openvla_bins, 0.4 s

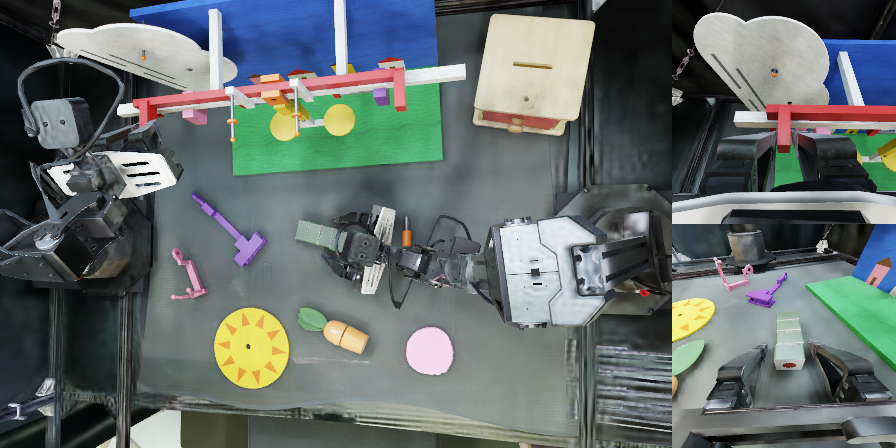R -8 27 878, -81 -21 55, 25 -97 -2, 61. L -248 -126 635, 11 -74 66, 97 -6 -23, 12. Camera 875, -23 -5 -97

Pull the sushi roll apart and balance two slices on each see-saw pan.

129 128 129 129 128 127 79 128 128 128 128 128 128 0
